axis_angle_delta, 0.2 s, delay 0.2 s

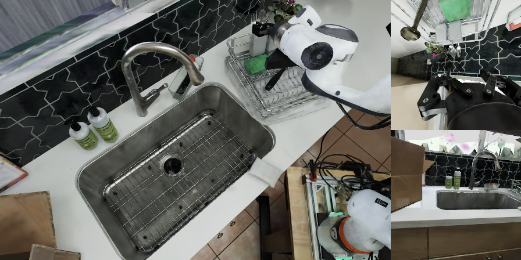R 348 -630 547, 17 -87 -46, 98 20 -3, 87. Camera 549 121 1151, 3 -46 -89, -100 -8 1

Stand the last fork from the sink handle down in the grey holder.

position: -1.7 0.7 -0.1; rotation: -0.29 0.05 -0.96 1.6; gripper: 8.8
